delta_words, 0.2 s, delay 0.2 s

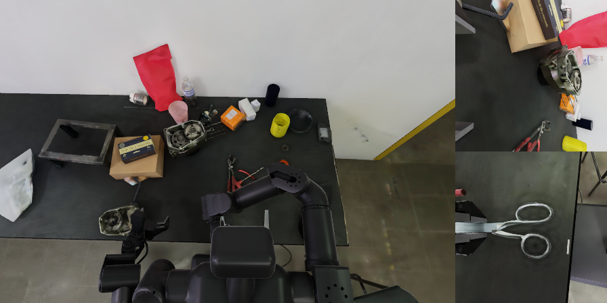R -35 1174 226, 16 98 14, -98 18 -10, 14. L -299 1082 207, 23 58 78, 96 2 -29, 107. Camera 1219, 0 91 41, 100 0 0

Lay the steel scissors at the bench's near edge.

R left 1 down 26 near 4 tipnear 1 open 13
